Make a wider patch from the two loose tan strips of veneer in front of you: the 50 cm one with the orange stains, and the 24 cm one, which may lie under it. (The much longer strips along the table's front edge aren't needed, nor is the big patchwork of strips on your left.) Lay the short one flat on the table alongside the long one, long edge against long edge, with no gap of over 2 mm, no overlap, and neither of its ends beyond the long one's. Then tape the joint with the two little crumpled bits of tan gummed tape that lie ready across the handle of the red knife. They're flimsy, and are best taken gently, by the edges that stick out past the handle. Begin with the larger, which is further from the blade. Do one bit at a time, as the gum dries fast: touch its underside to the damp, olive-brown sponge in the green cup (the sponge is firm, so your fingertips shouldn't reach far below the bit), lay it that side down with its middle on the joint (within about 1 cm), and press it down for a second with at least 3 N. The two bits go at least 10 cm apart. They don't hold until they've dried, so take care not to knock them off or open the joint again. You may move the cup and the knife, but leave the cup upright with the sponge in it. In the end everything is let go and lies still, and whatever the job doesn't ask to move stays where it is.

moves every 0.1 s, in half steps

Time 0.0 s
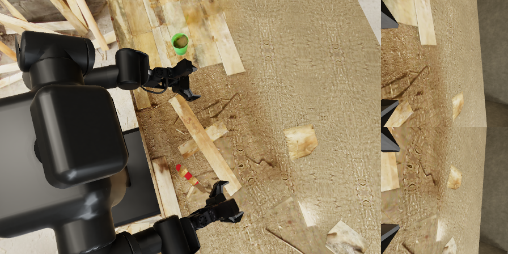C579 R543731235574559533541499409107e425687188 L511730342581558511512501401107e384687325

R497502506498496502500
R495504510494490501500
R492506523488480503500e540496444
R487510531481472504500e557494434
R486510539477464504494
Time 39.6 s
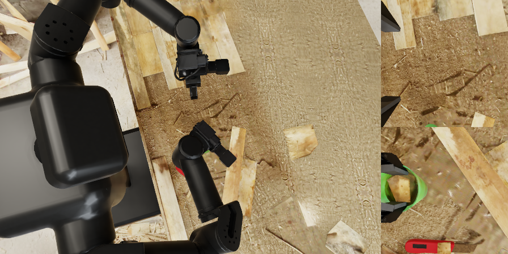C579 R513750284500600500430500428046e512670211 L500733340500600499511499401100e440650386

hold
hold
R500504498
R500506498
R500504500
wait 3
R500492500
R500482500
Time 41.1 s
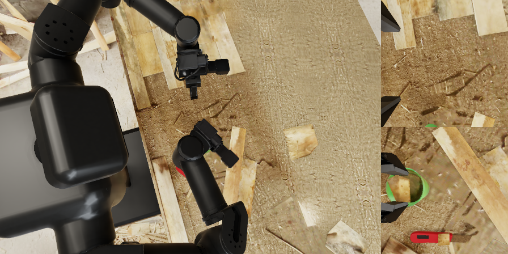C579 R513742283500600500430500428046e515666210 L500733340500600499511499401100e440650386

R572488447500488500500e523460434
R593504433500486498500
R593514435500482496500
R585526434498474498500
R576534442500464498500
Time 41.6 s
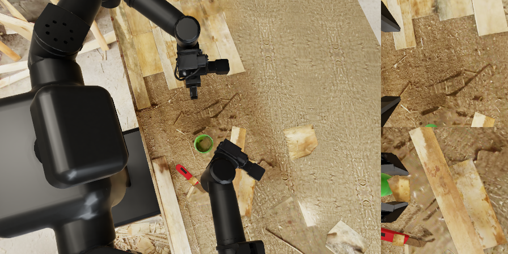C579 R533746268499600501449500414046e519657193 L500733340500600499511499401100e440650386

R574540443500462498500e496488465
R574544441498464498500e496496479
R564542448498470500500
R557538454498472500500
R548532467498478498500
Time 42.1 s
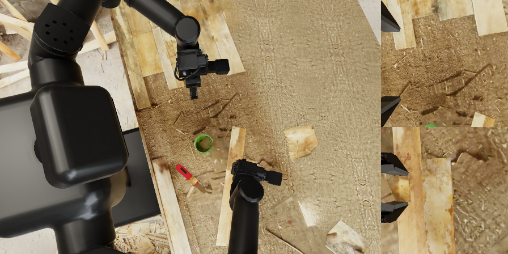C579 R548757255499600500478500402046e519655189 L500733340500600499511499401100e440650386

R537530476498486498500
R522530486500492498500
R517532492
R506524497
R502516498
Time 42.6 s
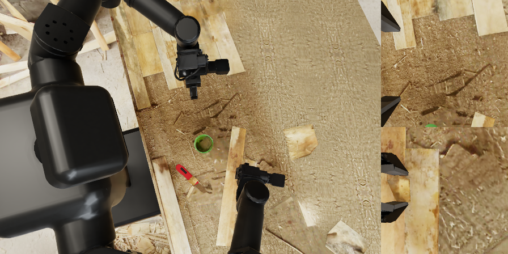C579 R553764252500600500483500402046e519656193 L500733340500600499511499401100e440650386

R502510500
R500510500
R500506502
hold
hold
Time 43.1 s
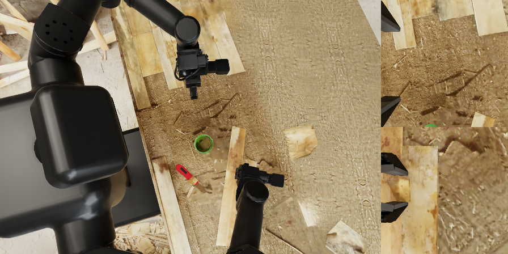C579 R553766252500600500483500402046e519657194 L500733340500600499511499401100e440650386

hold
hold
R502498500500500500514
R502498500500500500509
R502498500500500500505
hold
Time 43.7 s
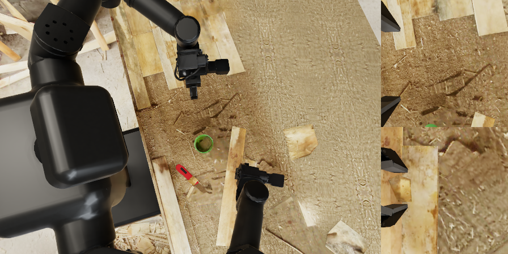C579 R553766252500600500483500401055e519657194 L500733340500600499511499401100e440650386

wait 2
R500484500
R500470500
R502476500500500500460
R502488500500500500460
R498498500500500500460
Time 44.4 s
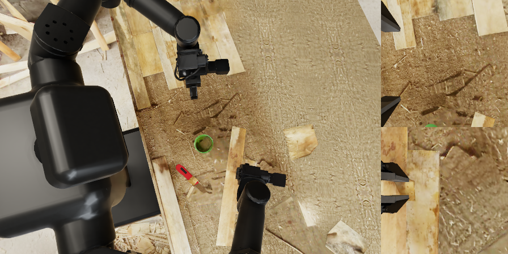C579 R553762252500600500483499401024e520655192 L500733340500600499511499401100e440650386

R498502500500500500476
R500506500500500500491
R500510500
R498512500
R496514498
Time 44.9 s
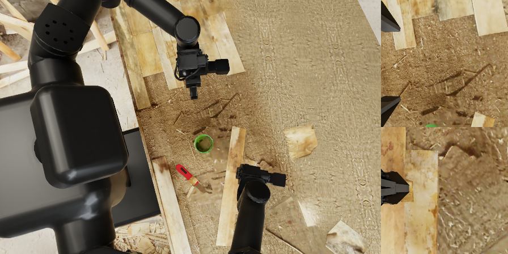C579 R553763252500600500483500401000e520656193 L500733340500600499511499401100e440650386

R496512498
R496510498
R496510498
R496510498
R496508498
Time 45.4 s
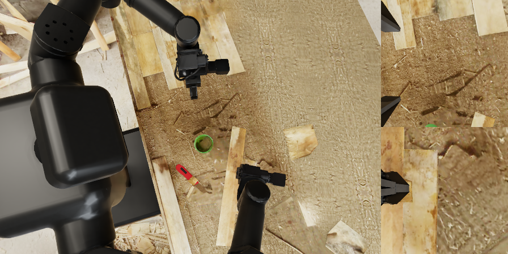C579 R553764253500600500483500401000e519656194 L500733340500600499511499401100e440650386

R496508498
R494508497
R494508497
R494508497
R494508497
R494508497
R494508497
R494508497
R494508495
R494508495
R494508497
R494508497
R494508495
R494508495
R494508495
R494508495
R494508495
R494508495
R494508495
R494508495
R494496495
R494484495
R488460497
R488442499
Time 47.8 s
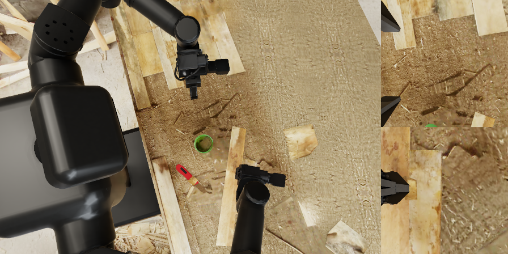C579 R551759252500600499483499401000e519655190 L500733340500600499511499401100e440650386

R444454496502518500514
R400476492502536500512
R360496490502538504521e447542434
R354498491502538504514e441552448
R360500492502536504518
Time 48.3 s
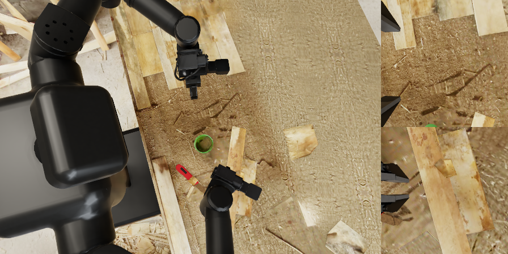C579 R530754250501600499455500411022e511659177 L500733340500600499511499401100e440650386

R368500490502532504512
R388502492502530502515
R401504490500528504510
R426508494500518504508
R444514498502508504500e472526499
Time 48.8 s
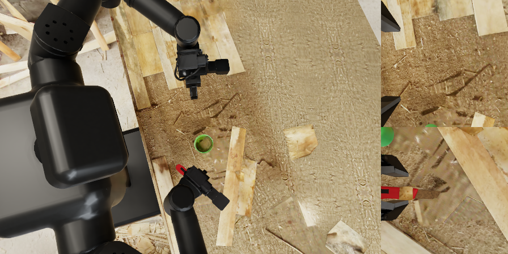C579 R505754247500600499434500425041e502668175 L500733340500600499511499401100e440650386

R472518497e480518498
R486520499
R500510500
hold
hold
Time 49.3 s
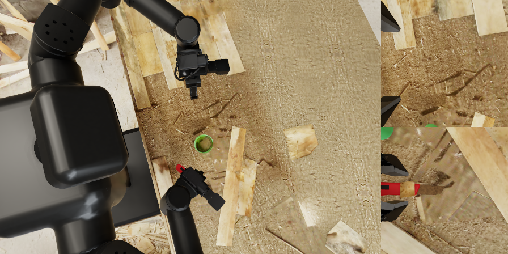C579 R502757247500600500433500426043e500671175 L500733340500600499511499401100e440650386

hold
R498512500500498500500
R496520500
R496520500
R496516500498498500500
R498514500
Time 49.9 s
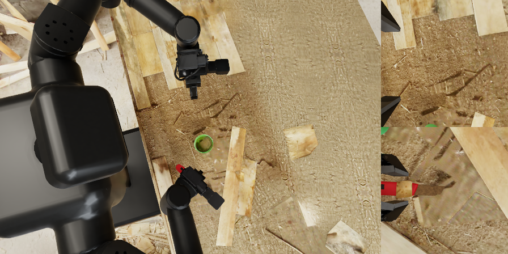C579 R502761247500600500434500425043e499672176 L500733340500600499511499401100e440650386

R498516500
R498516498
R498512498
R498506500
hold
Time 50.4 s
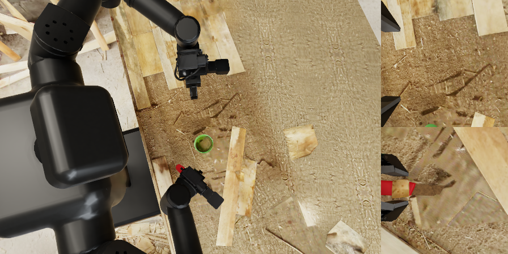C579 R502764247500600499434500425043e499673176 L500733340500600499511499401100e440650386

hold
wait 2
R500500500500500500495
R500500500500500500495
R500500500500500500495
R500500500500500500495
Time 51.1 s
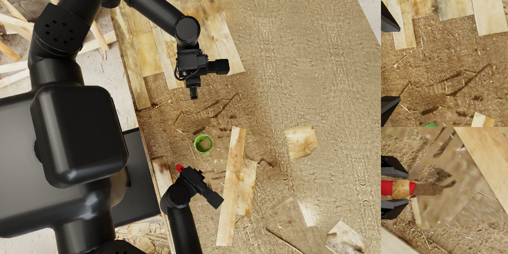C579 R501764247500600499434500425038e499673176 L500733340500600499511499401100e440650386

R500500500500500500495
R500500500500500500495
R500500500500500500495
R500500500500500500495
R500500500500500500495
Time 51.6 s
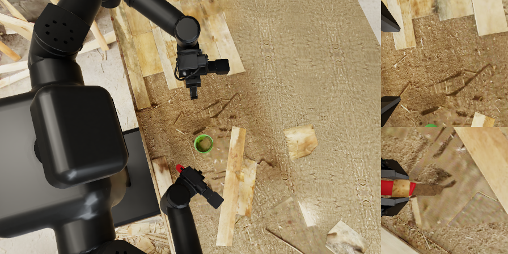C579 R501764247500600499434500425031e499673176 L500733340500600499511499401100e440650386

R500500500500500500495
R500500500500500500495
R500500500500500500495
R500500500500500500495
R500488500500500500508
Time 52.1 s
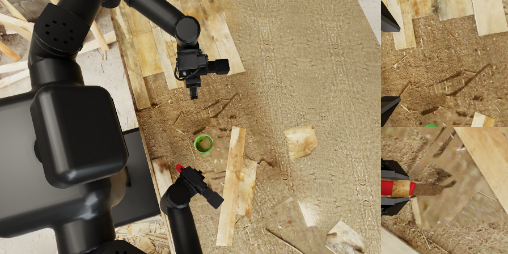C579 R501763247500600499434499425030e499672176 L500733340500600499511499401100e440650386

R500476500
R502458502
R504448502
R513428533
R522414561
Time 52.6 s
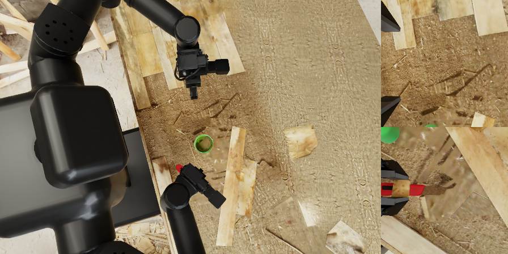C579 R502751250499600498433498425030e503670178 L500733340500600499511499401100e440650386

R531420592
R534432598
R534460596
R535482592
R528496577e526488575
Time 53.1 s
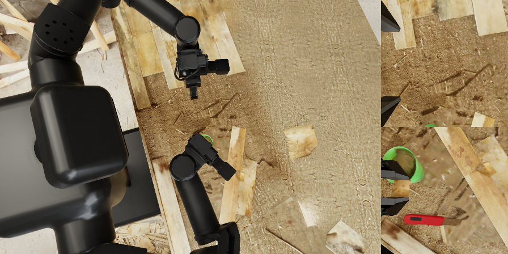C579 R508740272499600499434499425030e511670196 L500733340500600499511499401100e440650386

R525500569e525482569
R525506551
R516512538
R508514519
R501514506e511488509
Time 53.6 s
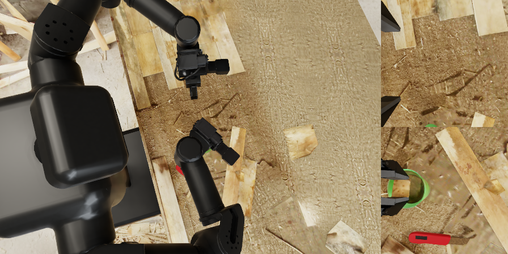C579 R513742284500600499434500425030e513669209 L500733340500600499511499401100e440650386

R500510500e512484503
R506498501
hold
hold
hold
R500502498502500500500
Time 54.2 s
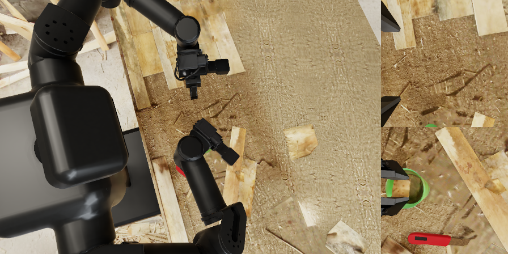C579 R513743284500600500434500425030e515667210 L500733340500600499511499401100e440650386

R500506498
R498510498
R498512500
R500514500e505494507
R498514500e505492507
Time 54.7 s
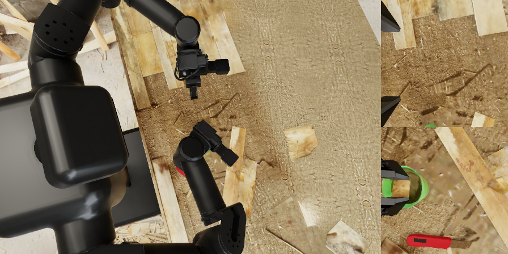C579 R512746284499600500434500425030e514667209 L500733340500600499511499401100e440650386

R504510500
R502512500
R500514500
R496516500
R496516500
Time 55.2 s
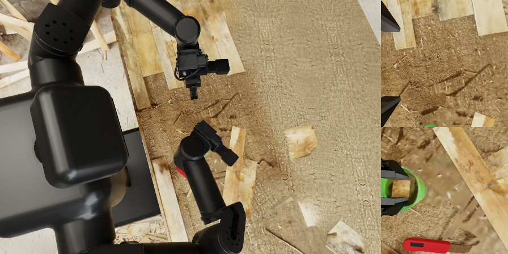C579 R513749284500600500434501425030e514668210 L500733340500600499511499401100e440650386

R498516500
R496510498
R496504498
R496502500
R496502500
R496502498
R498502498
R498502500
R498504500
R498506500
R498504498
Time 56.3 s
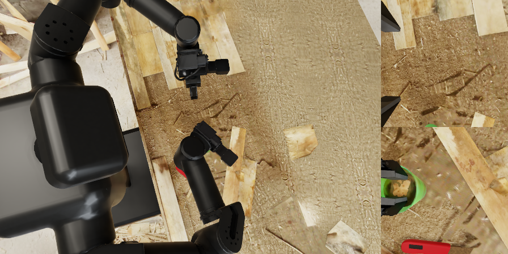C579 R513750284500600501434501425030e514668210 L500733340500600499511499401100e440650386

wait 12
R498492500
R498482500
R500464500
R504450500
R513452495
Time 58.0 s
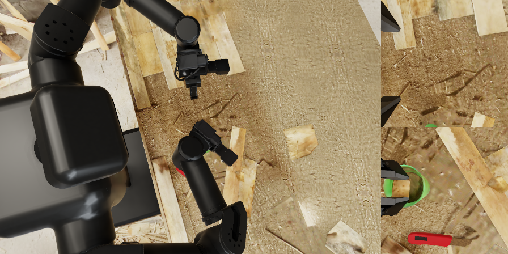C579 R512744283499600500434499425030e515666208 L500733340500600499511499401100e440650386

R517460488
R540476448500494498500
R557488413502488498500
R572506391500484498500
R570516391500480498500
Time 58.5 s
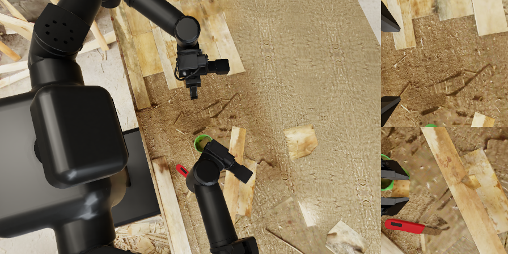C579 R522742266499600501444500417030e517658190 L500733340500600499511499401100e440650386

R570528391500474498500
R570536389498472498500
R570538389498472498500
R572538391498472498500e476480443
R567534398498476498500e478488458
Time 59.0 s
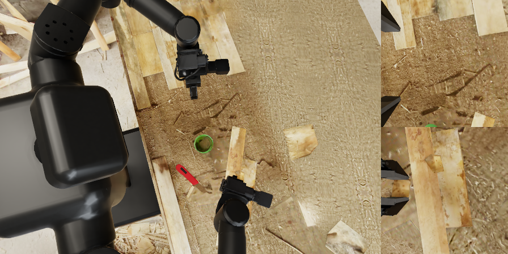C579 R538752239499600501469500405030e513650171 L500733340500600499511499401100e440650386

R558534407498478498500
R548532425498480498500
R545530436498484498500
R533530457498492498500
R523534476
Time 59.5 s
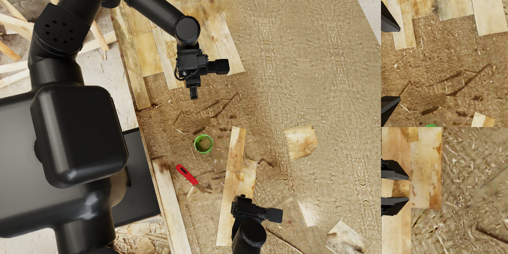C579 R547761223499600500482500402030e512649169 L500733340500600499511499401100e440650386

R511526493
R505518494
R504512498
R504510500
R504504500
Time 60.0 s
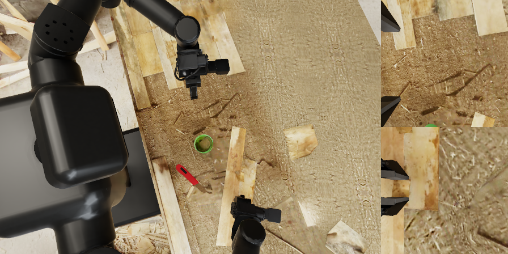C579 R547765222499600500482500402030e512651171 L500733340500600499511499401100e440650386

R506500501
R506498501
R506498501
R506498501
R506498501
R504498500
R504498500
hold
R502498500500500500514
R502498500500500500509
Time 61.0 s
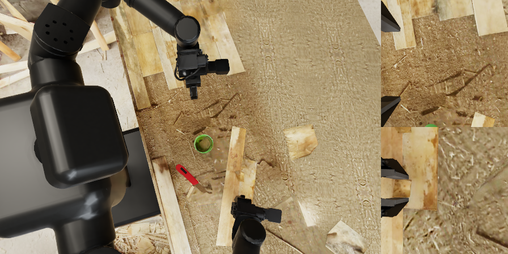C579 R548765222500600500483500402033e512651171 L500733340500600499511499401100e440650386

R500500502502500500505
hold
hold
hold
R498486498
R498472498
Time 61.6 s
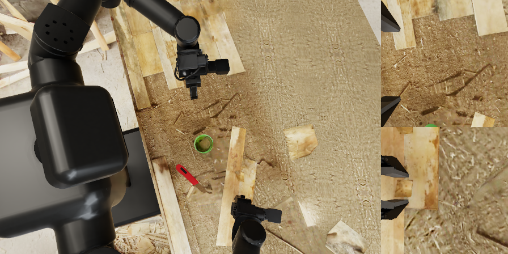C579 R547764221499600500483500401039e512650171 L500733340500600499511499401100e440650386

R502476502500500498461
R502488504500500498461
R500498502500500500475
R500502500500500500495
R502506500
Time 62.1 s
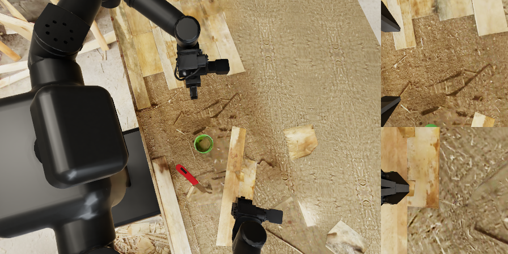C579 R548762222500600500483500402000e512649169 L500733340500600499511499401100e440650386

R500510502
R498512502
R498512500
R498510500
R498510500
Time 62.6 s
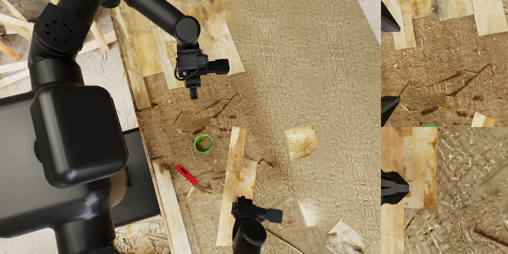C579 R548764222500600500482500402000e512650170 L500733340500600499511499401100e440650386

R496508502
R496508502
R496508500
R496506500
R496506500
R496506500
R496506500
R496506500
R496506500
R496506500
R496506500
R496506500
R496506500
R496506500
R496506500
R496506500
R496506500
R496506500
R496506500
R496506500
R496506500
R496506500
R496506500
R496494500
R496482500
R496462500500498500518
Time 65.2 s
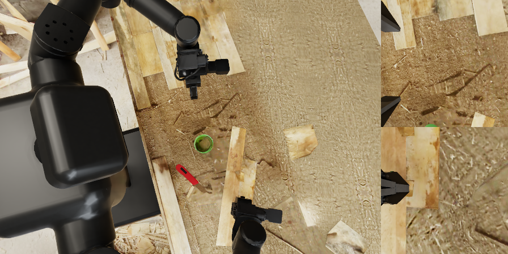C579 R547763222500600500483500401000e512650170 L500733340500600499511499401100e440650386

R502448498502500500518
R504420496502500500540
R505398494500500498540
R508400499502500498540
R506412499502500498537
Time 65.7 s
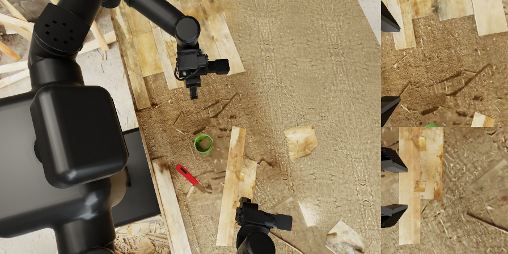C579 R548741220499600499483499402062e509640161 L500733340500600499511499401100e440650386

R504438498502500498534e482486476
R504458500502500498521e486496484
R498484502502500500508
R496496502
hold
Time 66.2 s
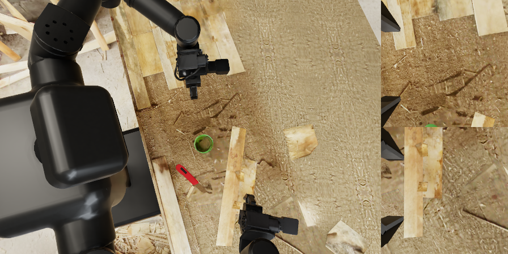C579 R549734219500600500483500402090e506638157 L500733340500600499511499401100e440650386

hold
hold
hold
hold
hold
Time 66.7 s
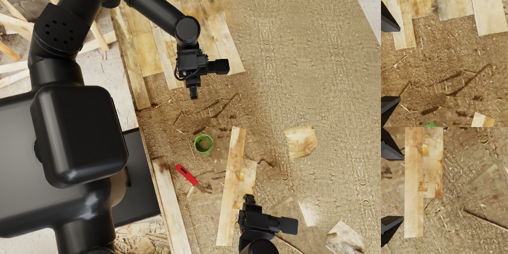C579 R548734219500600500483500402090e506638157 L500733340500600499511499401100e440650386

hold
hold
hold
hold
hold
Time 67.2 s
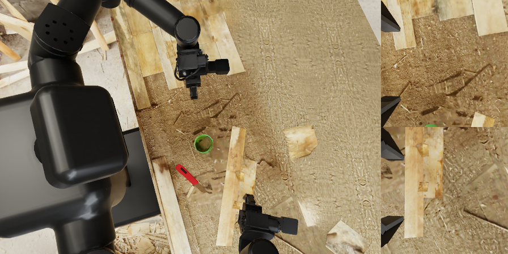C579 R548734219500600501483501402090e506638157 L500733340500600499511499401100e440650386

done
